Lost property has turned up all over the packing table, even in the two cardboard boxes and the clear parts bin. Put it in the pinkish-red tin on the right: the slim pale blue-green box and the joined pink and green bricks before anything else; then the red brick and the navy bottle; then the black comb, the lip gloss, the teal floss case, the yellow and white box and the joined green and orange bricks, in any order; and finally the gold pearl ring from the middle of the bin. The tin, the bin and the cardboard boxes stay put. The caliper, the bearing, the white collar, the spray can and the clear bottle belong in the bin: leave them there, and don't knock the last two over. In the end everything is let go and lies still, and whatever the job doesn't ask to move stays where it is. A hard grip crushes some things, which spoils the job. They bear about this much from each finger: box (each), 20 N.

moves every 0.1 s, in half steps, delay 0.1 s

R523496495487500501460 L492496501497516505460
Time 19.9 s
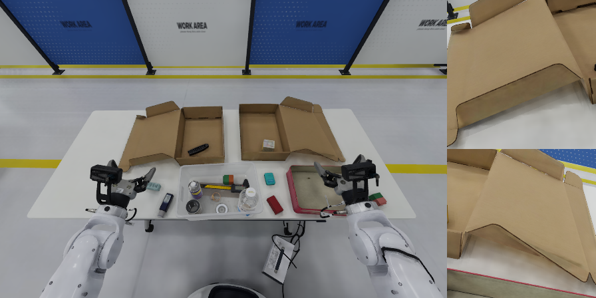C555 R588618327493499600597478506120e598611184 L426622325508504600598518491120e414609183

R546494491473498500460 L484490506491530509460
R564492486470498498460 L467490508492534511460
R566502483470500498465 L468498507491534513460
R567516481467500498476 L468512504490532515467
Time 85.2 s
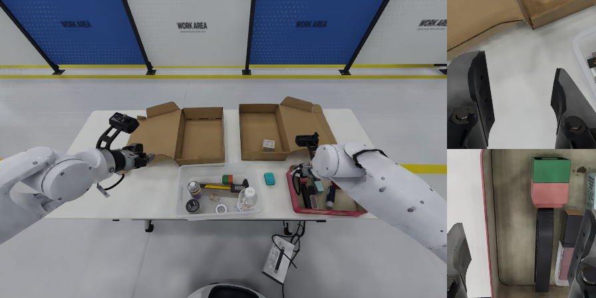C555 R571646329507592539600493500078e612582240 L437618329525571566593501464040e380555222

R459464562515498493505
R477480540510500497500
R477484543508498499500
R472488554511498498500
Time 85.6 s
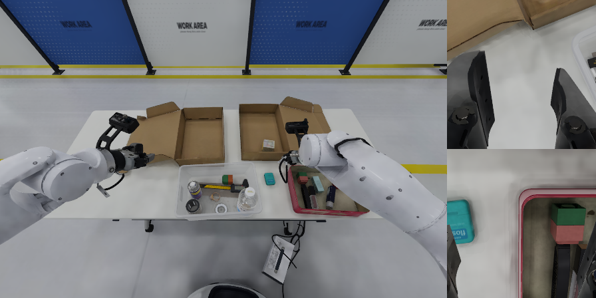C555 R565641339509588547599490501082e605582246 L437618329525571566593501464040e380555222

R463488567514498500500
R465498566512500501500
R482500543506500502500
R483504544507500505500
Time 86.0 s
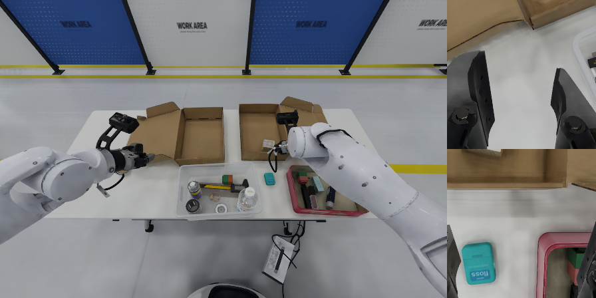C555 R558639350507584554600491501082e597583251 L437618329525571566593501464040e380555222

R479512557509500504500
R473520559508498506500
R482522549505500506500
R492520539504502505500
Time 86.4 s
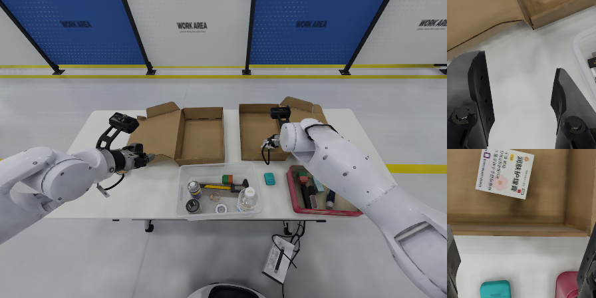C555 R553642361503581559600494502082e589583254 L437618329525571566593501464040e380555222

R494512523
R494510518502500504500e476508503
R494512518e476508503
R494518515502500504500
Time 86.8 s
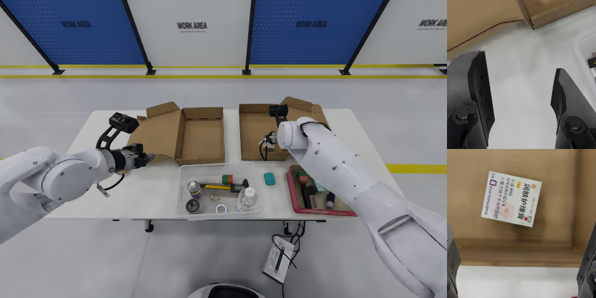C555 R552645366501579561600497502082e583584256 L437618329525571566593501464040e380555222

R496514512502500504500
R497512510
R495510511
R495508511500500503500
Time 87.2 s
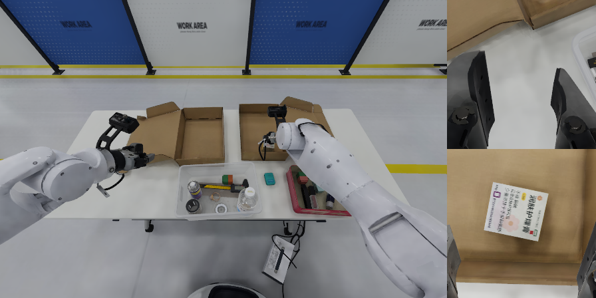C555 R551647368500579561600498503082e580584257 L437618329525571566593501464040e380555222

R495506514
R500506507
hold
hold
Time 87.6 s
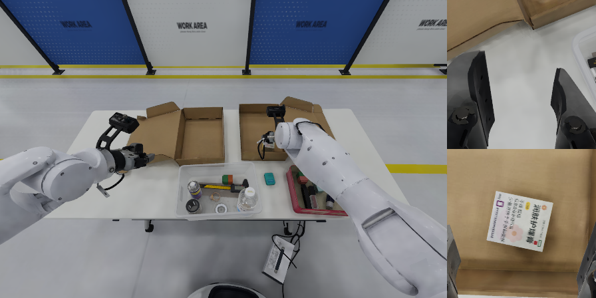C555 R551648370499579562600499503082e577583258 L437618329525571566593501464040e380555222

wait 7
R497524500502500501500
R497542500
R500548493
R503540495
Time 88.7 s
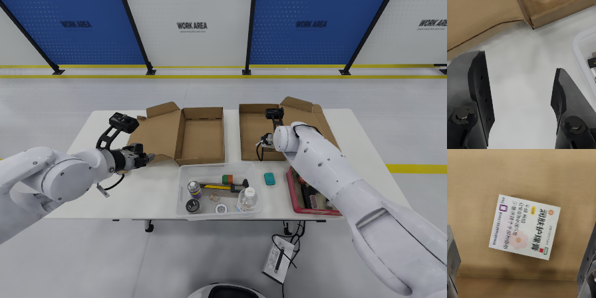C555 R550654370498578563600500503082e574584258 L437618329525571566593501464040e380555222

R502532497
R504528498
R506522499
R503514500
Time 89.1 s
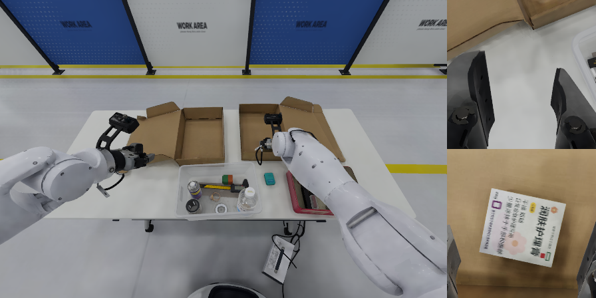C555 R550659370498578562600500503082e570584258 L437618329525571566593501464040e380555222

R501512498
R500514500
R500516500
R503512500
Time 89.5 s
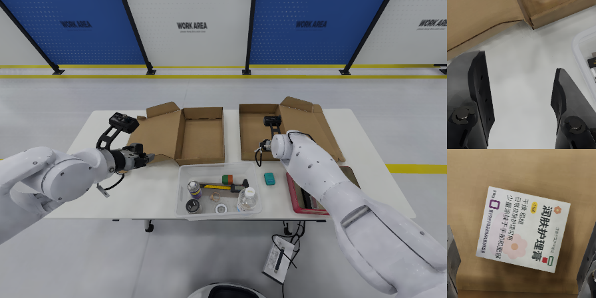C555 R550662370498578563600500503082e567583258 L437618329525571566593501464040e380555222

R506508499500502500495
R503506500500500500495
R500502500500500500491
R500500500500500500491
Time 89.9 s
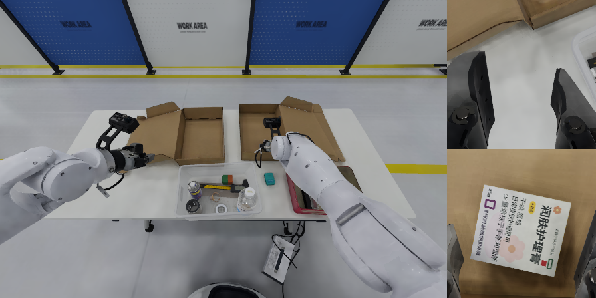C555 R550663370498578562600500503076e565582259 L437618329525571566593501464040e380555222

R502500501500500500491
R503500500500500500491
R503500500500500500491
R500502500500500500491
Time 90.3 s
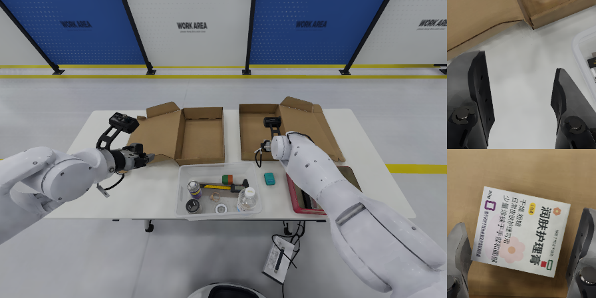C555 R550662370498578563600500503063e565582259 L437618329525571566593501464040e380555222

R501502498500500500491
R500500500500500500491
R500500500500500500491
R500500500500500500491
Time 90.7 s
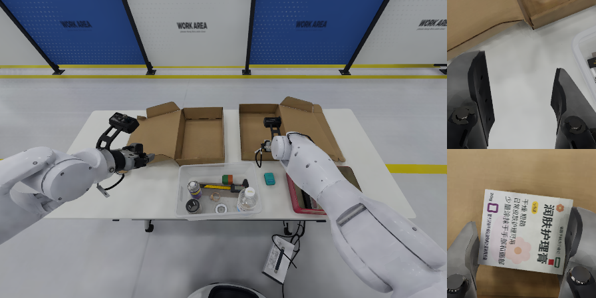C555 R550663370498578563600500503052e565582259 L437618329525571566593501464040e380555222

R500500500500500500491
R500500500500500500491
R500500500500500500495
R500500500500500500495
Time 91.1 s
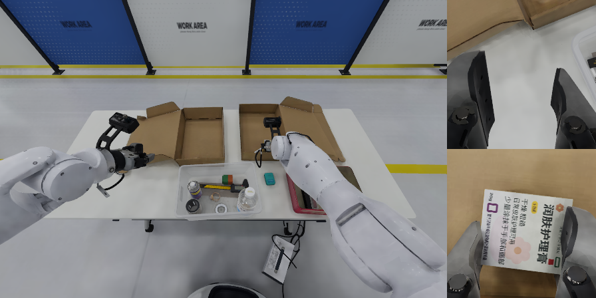C555 R550663370498578563600500503049e566582259 L437618329525571566593501464040e380555222

R500480497498502499495
R500458497497502498506
R496430492496500495500
R490414486495500494500
